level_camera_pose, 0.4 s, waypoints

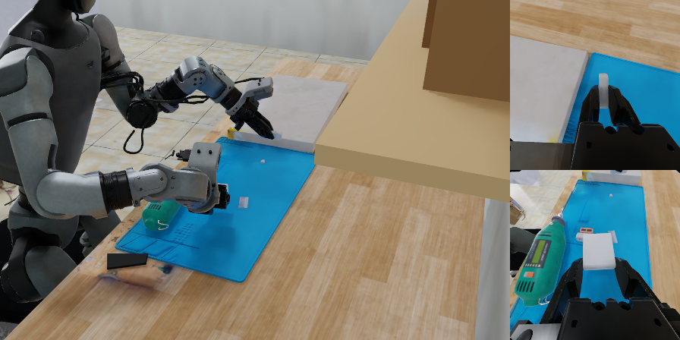R -75 587 877, 14 63 76, 98 1 -18, 42. L 36 585 1137, 73 68 -9, -12 0 -99, 12. Camera 648, 0 51 86, 100 0 0
R481647469514563576598501482042 L509646534573568491488500401012

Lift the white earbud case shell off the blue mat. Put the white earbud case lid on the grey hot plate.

R484642486498565576600501502031 L509646562573568503506498400000
